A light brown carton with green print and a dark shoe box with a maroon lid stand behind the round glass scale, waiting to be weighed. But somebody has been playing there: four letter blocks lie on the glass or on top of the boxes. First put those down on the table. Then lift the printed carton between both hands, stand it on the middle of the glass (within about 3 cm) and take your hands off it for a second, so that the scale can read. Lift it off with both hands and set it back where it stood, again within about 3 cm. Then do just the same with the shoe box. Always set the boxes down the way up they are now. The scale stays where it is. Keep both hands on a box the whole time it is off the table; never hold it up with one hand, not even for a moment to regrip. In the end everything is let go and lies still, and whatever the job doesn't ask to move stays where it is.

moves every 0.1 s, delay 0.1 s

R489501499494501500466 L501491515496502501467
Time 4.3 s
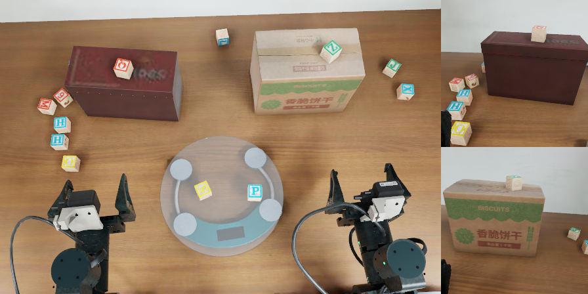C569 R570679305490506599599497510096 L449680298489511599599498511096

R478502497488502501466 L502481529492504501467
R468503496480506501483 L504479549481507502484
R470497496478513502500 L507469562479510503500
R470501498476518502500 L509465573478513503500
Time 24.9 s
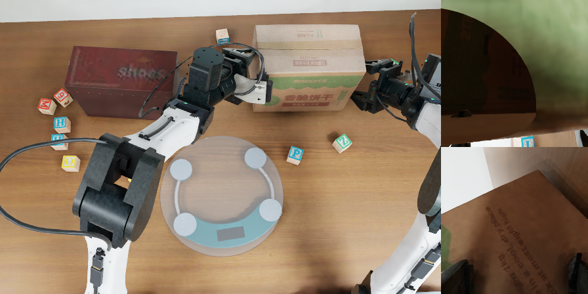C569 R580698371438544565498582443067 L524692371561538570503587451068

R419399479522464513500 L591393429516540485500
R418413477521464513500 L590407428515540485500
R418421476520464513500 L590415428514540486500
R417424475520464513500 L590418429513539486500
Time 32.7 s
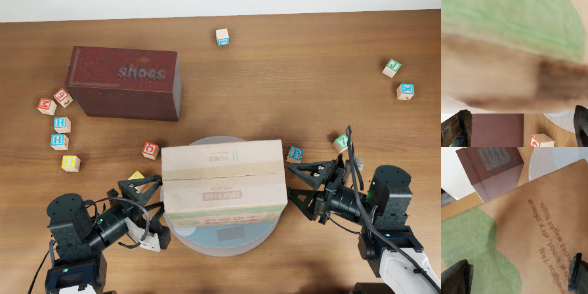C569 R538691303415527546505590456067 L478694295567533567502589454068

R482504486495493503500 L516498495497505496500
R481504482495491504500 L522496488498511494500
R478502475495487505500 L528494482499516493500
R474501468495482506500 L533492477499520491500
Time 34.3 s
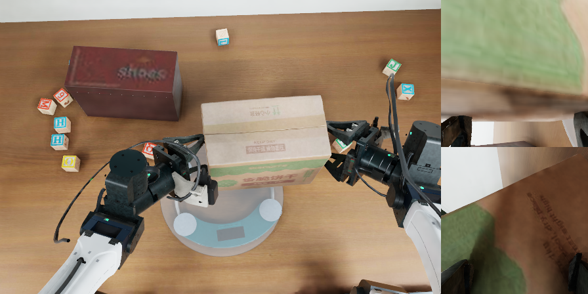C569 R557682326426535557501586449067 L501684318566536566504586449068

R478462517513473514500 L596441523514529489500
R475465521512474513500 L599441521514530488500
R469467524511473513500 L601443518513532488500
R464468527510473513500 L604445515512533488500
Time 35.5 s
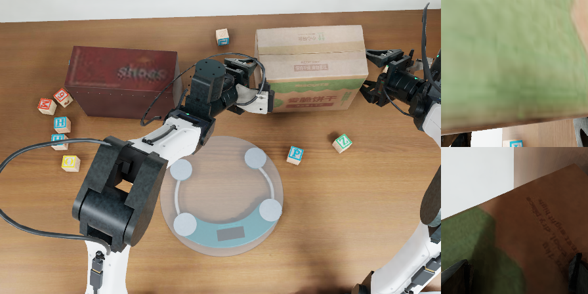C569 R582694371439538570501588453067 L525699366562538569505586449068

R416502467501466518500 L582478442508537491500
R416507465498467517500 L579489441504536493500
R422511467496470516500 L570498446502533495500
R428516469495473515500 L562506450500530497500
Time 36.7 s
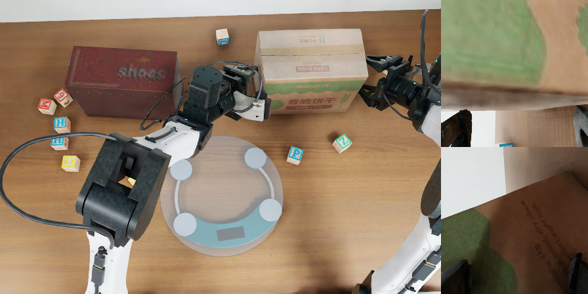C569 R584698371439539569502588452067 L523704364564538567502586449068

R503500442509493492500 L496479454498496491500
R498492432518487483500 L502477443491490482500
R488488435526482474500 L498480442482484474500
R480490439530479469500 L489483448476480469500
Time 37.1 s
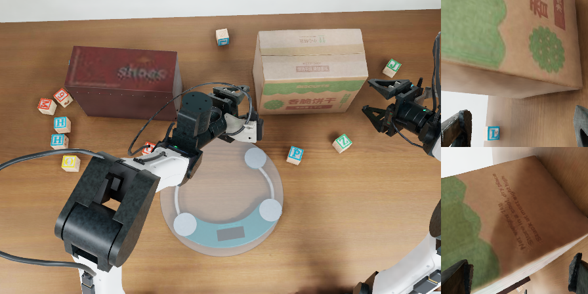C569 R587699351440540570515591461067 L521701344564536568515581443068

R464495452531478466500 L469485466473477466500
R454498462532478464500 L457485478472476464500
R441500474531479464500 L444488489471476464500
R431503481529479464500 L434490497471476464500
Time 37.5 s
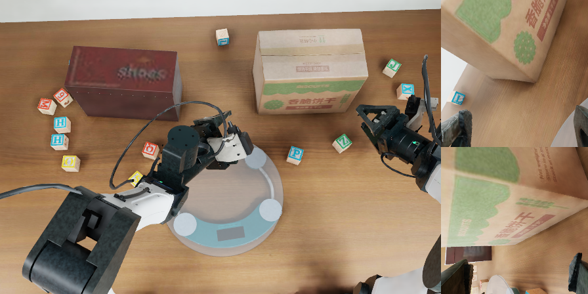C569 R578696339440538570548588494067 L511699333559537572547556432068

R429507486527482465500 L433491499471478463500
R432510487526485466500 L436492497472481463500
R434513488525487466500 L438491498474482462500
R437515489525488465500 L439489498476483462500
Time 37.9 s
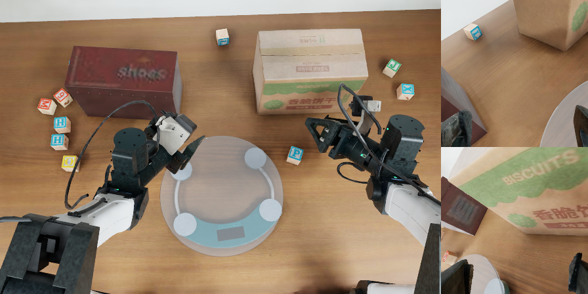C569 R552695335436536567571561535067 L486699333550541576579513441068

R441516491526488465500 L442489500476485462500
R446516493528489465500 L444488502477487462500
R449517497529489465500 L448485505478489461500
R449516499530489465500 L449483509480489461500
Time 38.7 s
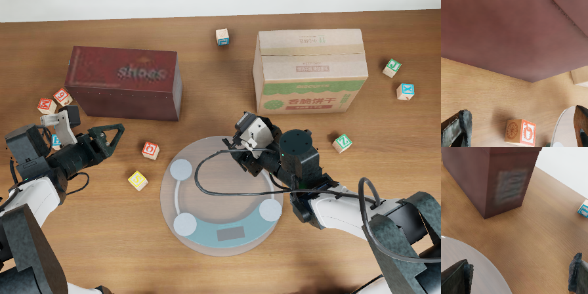C569 R508698332434534567559469575067 L441701332554547570565424502068

R450514499533486466500 L446490509483489465500
R452513501534485466500 L447490512484489466500
R459513507533485467500 L453490519485489469500
R464514511532485468500 L458492523486489471500
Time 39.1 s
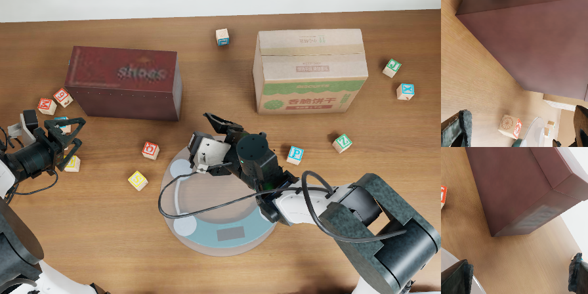C569 R492701333432533566530431566067 L424702334561544566528410533068

R477513515527487473500 L472493525489491476500
R487513515521489477500 L482494525491492480500
R494512507513492484500 L491493518495495486500
R496512501507495490500 L494493511498497491500
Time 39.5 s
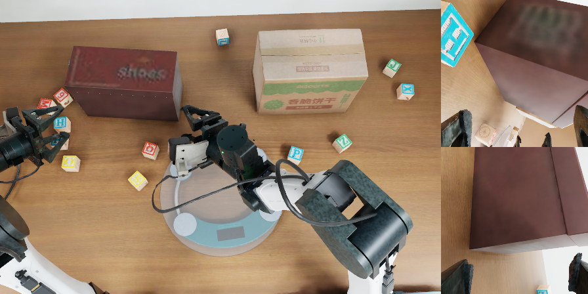C569 R486702338432532566507413549067 L417703339563540567508411546068

R499512498502497495500 L496494507501499495500
R499513498499498497500 L496494507502500498500
R500512498 L496495507503501499500
R499512498 L496495507504501500500
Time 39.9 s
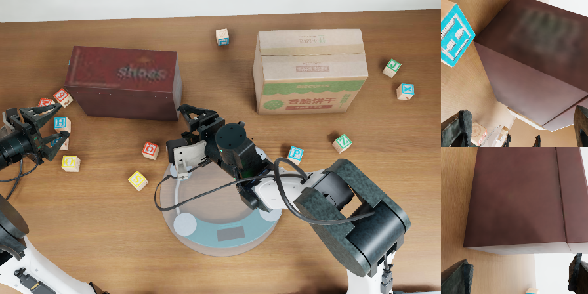C569 R485702339432532566501410544067 L416702340563539567502413549068

R500510498 L498496504503501500500
R500506498 L499498502
R500503499 L499498502
hold
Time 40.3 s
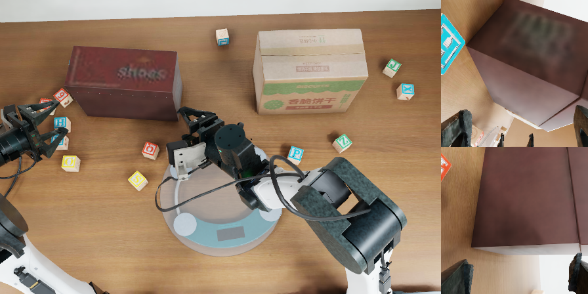C569 R485704338432534565500411546067 L415701342564537568501412547068

R501502499
hold
hold
hold
R501501514 L500502515
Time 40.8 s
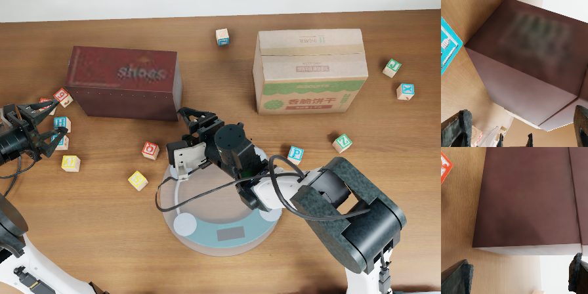C569 R485704338432534565500411546067 L415701342564537568501412547068

R502502529 L500503530499500501500
R502500540 L503504539
R500497540 L507504539495498499500
R497496535 L506505536495497498500
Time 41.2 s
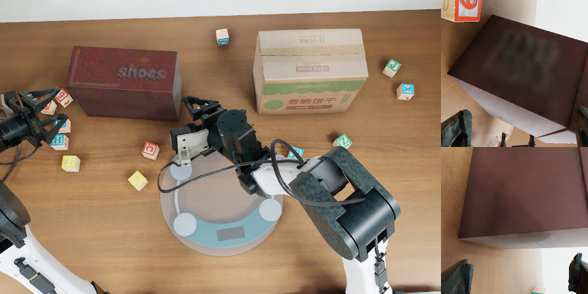C569 R487706350434535566501412548067 L415701353564536568505410543068

R495496531502498500500 L505505533494497498500
R494497526502498500500 L505506528494497498500
R494497522502498500500 L506505525494497498500
R489497513502498499500 L510498513496497499500
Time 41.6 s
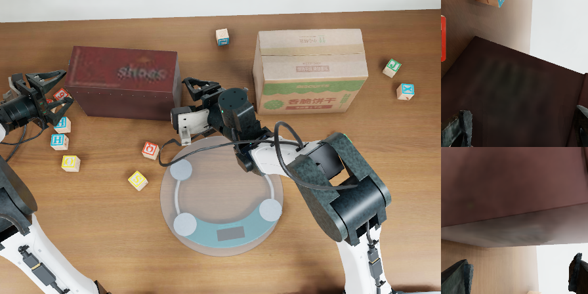C569 R486706360433535566501412548067 L417701362564536568504410544068

R485497505 L513491504497497500500
R481496497502496500500 L516492498497499499500
R480495494502496501500 L519492495497500498500
R472493485502492501500 L525488496499503497500
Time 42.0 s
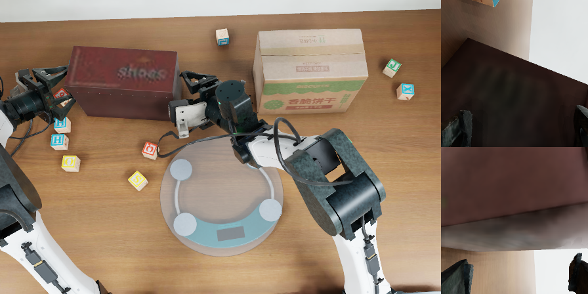C569 R485706362433535566501412548067 L419702364564537567503411545068

R465491479502489502500 L532486496500506495500
R462488476502487503500 L541484495500509494500
R455486470502484504500 L550483494501512492500
R450480467503482505500 L554479493503513491500
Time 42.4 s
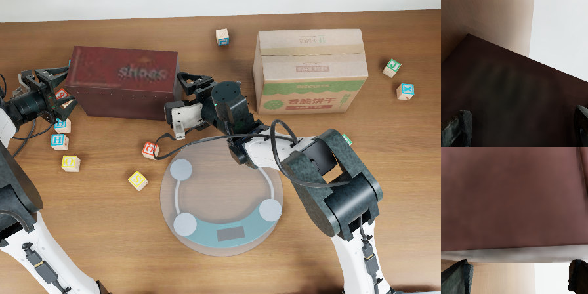C569 R483705361432534565501412547067 L420702364564537567502411546068

R446475464504480507500 L559475493504515490500
R446455464507480509500 L558467493505516490500
R446434465510480511500 L558458494506517490500
R447423464510480511500 L557444495507517491500
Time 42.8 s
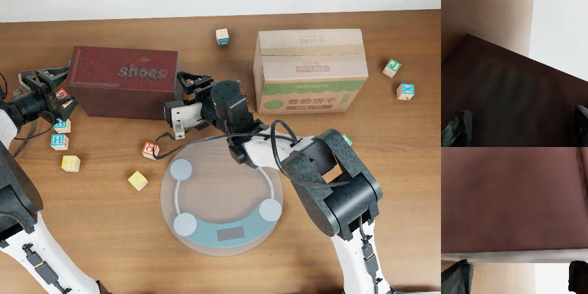C569 R482705361432535565501412548067 L420702364563537568502411546068

R448411462510480511500 L556430497509517491500
R448403461511479511500 L555421498510518492500
R447400461512479512500 L555417498512518492500
R447409460512478512500 L554425497512518492500
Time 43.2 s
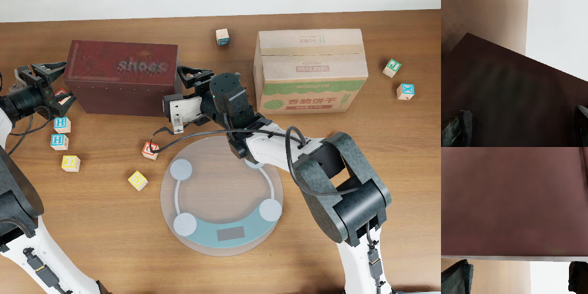C569 R483699362433537565501413550067 L421695364563538567501412548068

R448419459512478511500 L555436496511517491500
R448430458511478510500 L555449495510517491500
R448436458510478510500 L556455495509517490500
R448438458511478510500 L556457494509518490500
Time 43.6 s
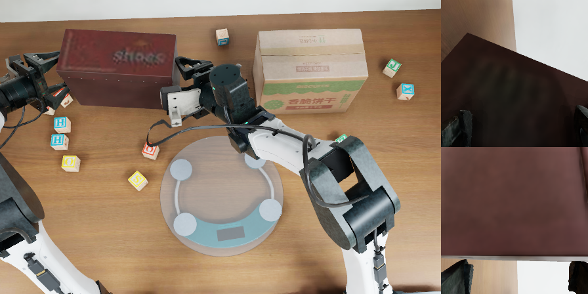C569 R483692362433535565501413548067 L421688364563537568502411546068

R448438458511478510500 L556457494509518490500
R448438457511478510500 L556457494509518490500
R448438458511478510500 L556457495509518491500
R448438458511478510500 L556457495509518491500
R448438458511478510500 L555457495509518491500
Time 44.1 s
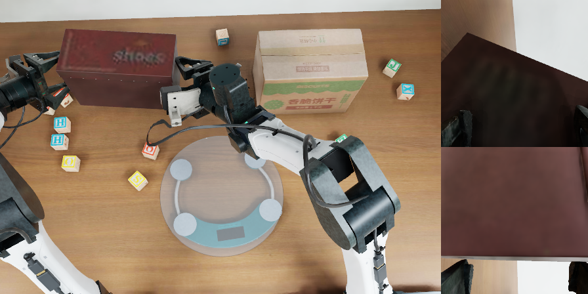C569 R483692362433535566501413548067 L421688364563538568503412547068

R448438457511478510500 L555457495510517491500
R448438457511478510500 L555458495510517490500
R448438457511478510500 L556459494509517490500
R448439457510478510500 L556460493508517490500
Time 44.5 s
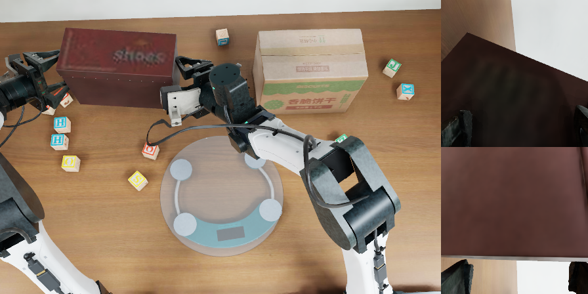C569 R483692363433535566502412548067 L421687365563537568503411546068

R448439457510478510500 L556460493508517490500
R448439457510478510500 L556460493508517490500
R456447447509477510500 L560463481507518488500
R464455438508475509500 L564466469507519486500
R475456423508474509500 L569465453507519485500
R481455415508472510500 L571463443508520485500
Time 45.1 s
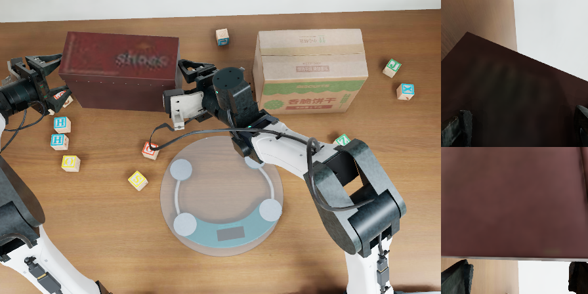C569 R486692357433535565501413549067 L424688359564537567502412547068

R489453412508472510500 L573461436509519484500
R495454413508472510500 L572460434510519485500
R501457414508473510500 L574464432509519485500
R504461416508473510500 L574467433509519485500
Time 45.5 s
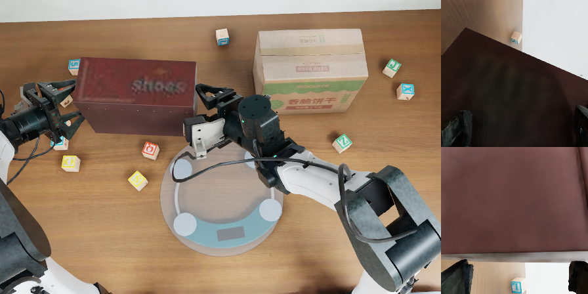C569 R497689340429533562501412548067 L435685341569535564501412547068

R508466419507474509500 L575471433508518485500
R511469422507474508500 L575474433508518485500
R516474425506474508500 L576477434506519485500
R518477426505474507500 L575478435506519485500
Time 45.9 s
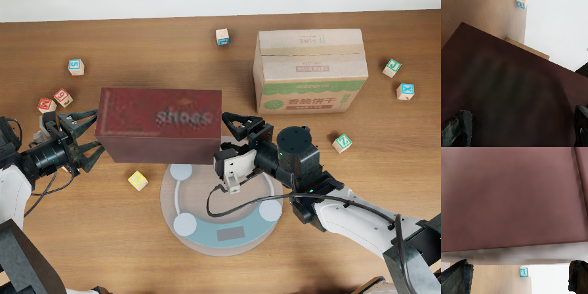C569 R511688324425532558500412548067 L449684323573531560500411546068

R521481428505474507500 L575483437505518486500
R522482430506473508500 L573487438503517486500
R521486433506473509500 L570493440500517487500
R520490434507472509500 L567502441496516487500
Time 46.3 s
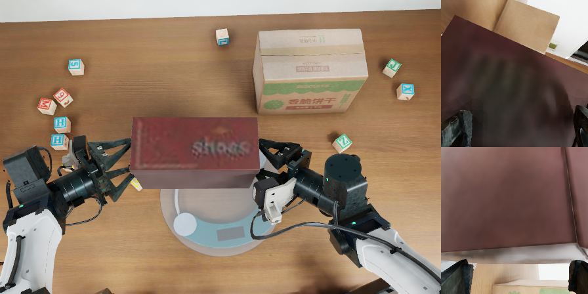C569 R529689311423532555501414550067 L467683308579527555502409541068

R509498443508473508500 L554514452495514488500
R498504450509473509500 L542524460492512489500
R485505458508473508500 L529526470491510490500
R479504464507474507500 L523524474491510490500
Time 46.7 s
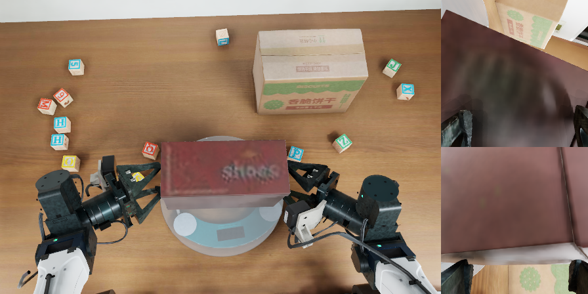C569 R538694304421529554502413550067 L476688301582524552502408538068

R476497468506476506500 L520516477491510491500
R477493469505478506500 L520510476491510491500
R480491472504481505500 L518505478493509492500
R482493474503483504500 L516506479493508493500
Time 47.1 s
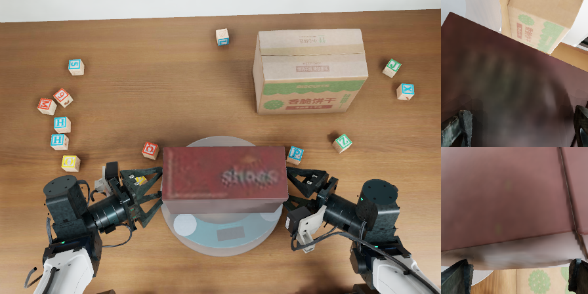C569 R538698302419529552501413549067 L476693301581525553501409542068

R486494479503486503500 L512505483494506494500
R490495483503489502500 L508504487496504496500
R493495488503492502500 L504502491497503497500
R497496494503495501500 L500501495498501498500
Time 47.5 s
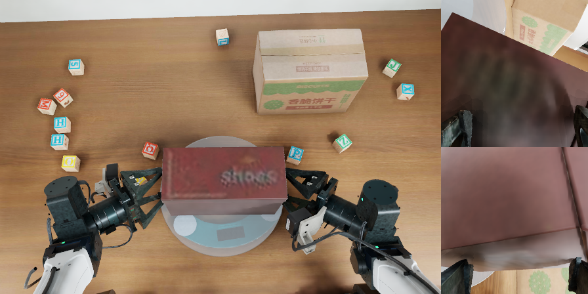C569 R538698302419529551500413549067 L476694301580527553500411545068

R503495498503496500500 L494499498500500499500
R509494500503498500500 L489498501
R509493502504498500500 L489498501
R507490502506497500500 L490497501504501502500
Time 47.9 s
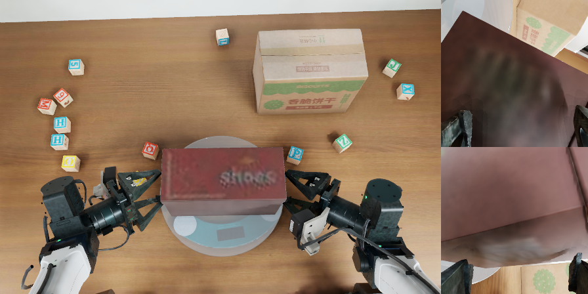C569 R540699301419530550500414551067 L474695300581527552497413549068

R503491501506497500500 L495496499504501502500
R500492500505497500500 L497497500504501502500
R498493500504497500500 L498497500503500501500
R499493500504498500500 L498498500
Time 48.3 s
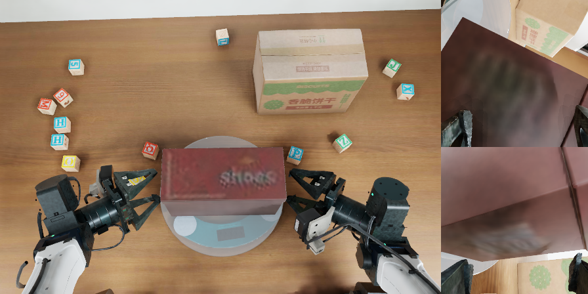C569 R542698302418528550500413549067 L473695300581527552499412548068

R499493501504498500500 L498498500
R499494501503498499500 L498499500
R499495501503499499500
R499496500
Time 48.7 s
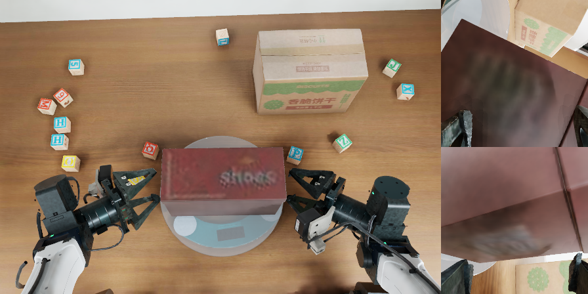C569 R541697302417528549499412548067 L472695300581527552499412547068

R500497500
hold
hold
hold
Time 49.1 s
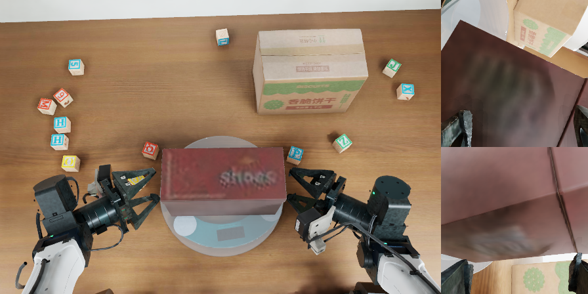C569 R541697302417527549498411546067 L472694301581526552499411546068

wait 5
R495501504500499500500 L508505498498499500500
R490501508499498500500 L516509498497498500500
R488503505498498501500 L519511494493498499500
R487504500497498501500 L517513492489498496500
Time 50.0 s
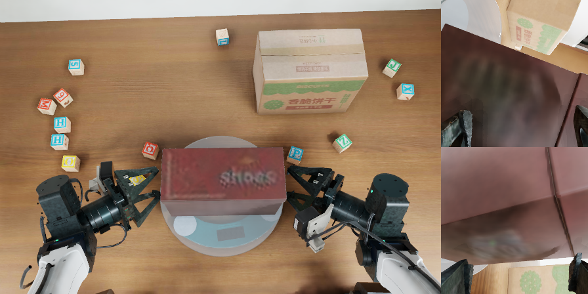C569 R539696303416526548497410544067 L475694301581525553501409541068

R488503495496497502500 L514508493491500496500
R488504491495495502500 L516506490492504495500
R484503485495492503500 L519504485493507495500
R481502481496489504500 L523503482495510494500
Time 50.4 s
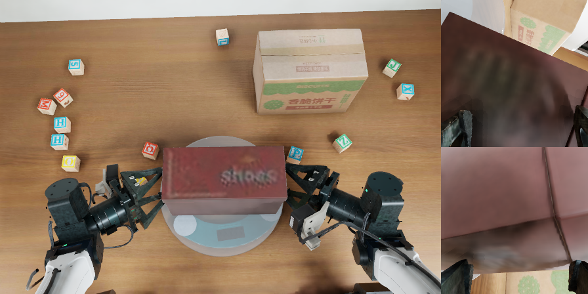C569 R538696304416526548498410544067 L476694301580526554498410544068

R479500479497487504500 L525501480496512493500
R478498476497485505500 L527499477496515492500
R477483477498484506500 L526483480498516492500
R476469479499483506500 L525468483500517492500
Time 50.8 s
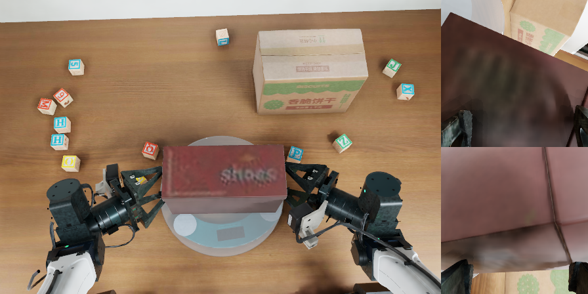C569 R538696305417527550498410544067 L476694301579526556498411545068

R464457486501484506500 L514455493502516491500
R452447494504484507500 L504445503506516490500
R436452503506485507500 L490452515509515490500
R426465509504486506500 L485464521509514490500
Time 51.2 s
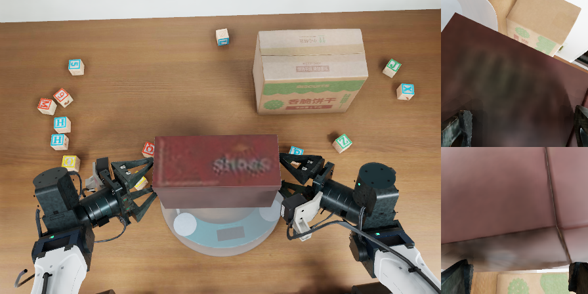C569 R533688308418528551498411545067 L471687305576530557497413550068

R422478514501489505500 L484474526510514490500
R421482517500490505500 L486476529510514490500
R421481518501491505500 L490475533511514490500
R420481519501491506500 L492476537511514491500
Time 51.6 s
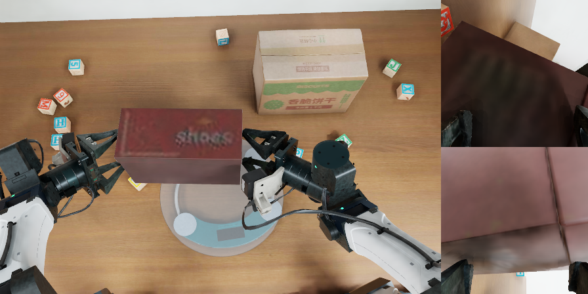C569 R515685320420529553497410544067 L454685319571534561497414551068

R420483518500490505500 L495478540510514492500
R419486517499489505500 L498481543509513492500
R419485516499488505500 L502482546509513492500
R418486515499487506500 L506483548508512491500
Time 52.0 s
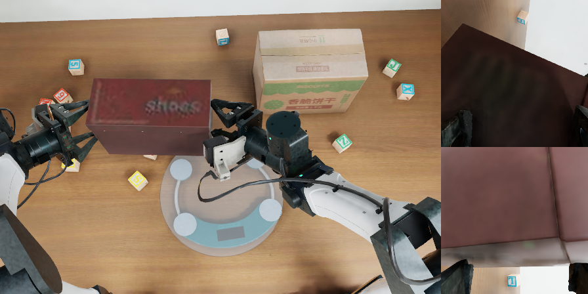C569 R499686338427532560498411545067 L437685338568536564499413550068

R417487514500486506500 L512485551507513491500
R416488513500485506500 L517487552506514490500
R417497507501484507500 L523500550505515490500
R419507502503483508500 L530512545505516490500
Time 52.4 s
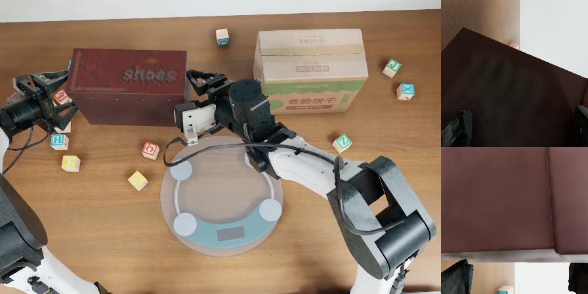C569 R488688353430533564500411546067 L426686354565536567500412547068

R430520487502482507500 L542528526502516489500
R438525475501481507500 L552537510500516487500
R445518464501480507500 L558529501500517487500
R448513460500479506500 L559520497500517486500
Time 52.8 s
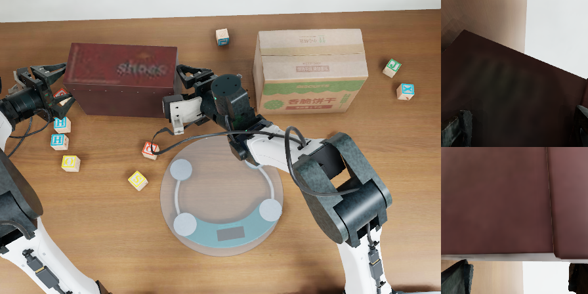C569 R483700362432533566501411546067 L421698363563537568501412547068

R449506458500479505500 L559511495500517486500
R451508456498479504500 L560511493498517486500
R457513459496481503500 L556514493496515487500
R462519461495483501500 L551518494496513489500
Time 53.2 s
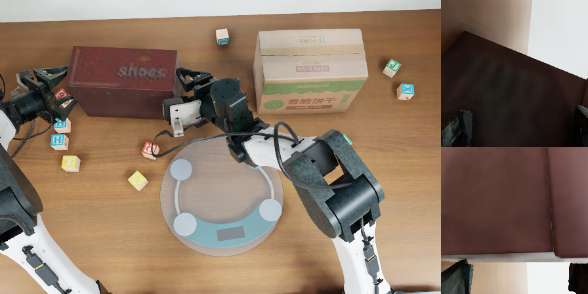C569 R482702362432532566501411545067 L420701363563537569501411547068

R472521467495487500500 L540518496496511491500
R482522474495490500500 L529518498496508493500
R491522481495494499500 L518516500497505496500
R500521489496498498500 L507515502497503498500
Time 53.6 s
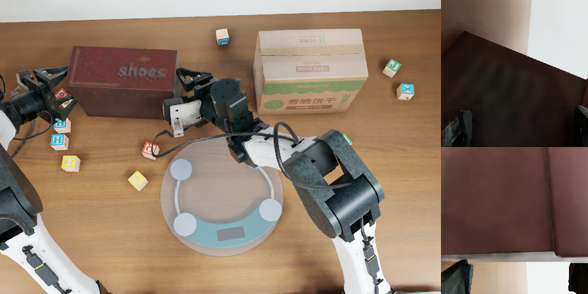C569 R482702362432532566502411545067 L420701363563537569501411546068

R509515492497499499500 L499515502497502499500
R518508495498500499500 L491514503498501500500
R519505496 L490514503
R517497499 L491510503
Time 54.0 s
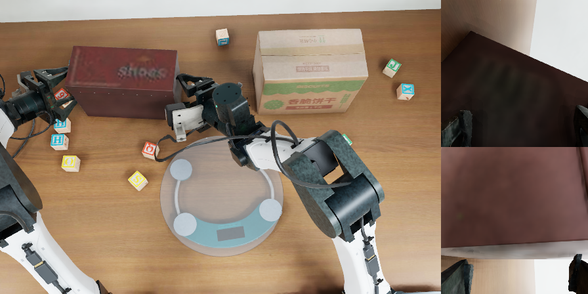C569 R484707360432536564499412548067 L419703364564538567501413549068

R510490488 L492499490502501500500
R503489474 L496492477502501501500
R501487460 L497488461
R498485450 L498482451503501501500
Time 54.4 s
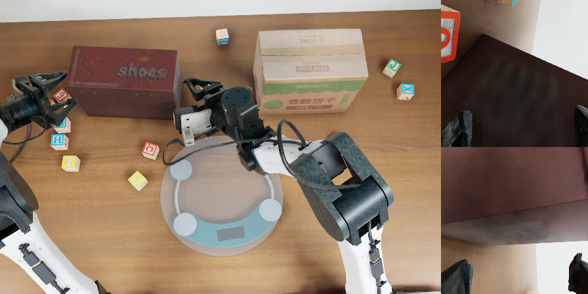C569 R488705355432535564499412547067 L417703357564538566499414551068

R496478448 L497471452505501503500
R499472453500503500500 L497467454506502503500
R502469468500504501500 L499468466506503504500
R504471478500505501500 L500470477507503505500
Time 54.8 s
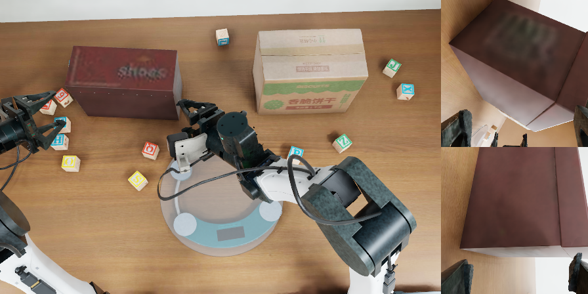C569 R485697338430534562498411546067 L415694342564538567497414551068

R505484489500505501500 L502481489506503504500
R505496494499504500500 L503489495504502503500
R505505496498503499500 L502495498503501502500
R504506496498503499500 L502496499
